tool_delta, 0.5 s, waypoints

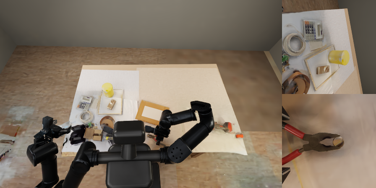R 165 1275 335, 0 100 -1, 28 1 96, 77. L -494 1031 374, 28 60 75, 94 0 -35, 107. Camera 1308, 1 86 51, 100 -2 0

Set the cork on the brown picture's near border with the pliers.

R504508498500502499494
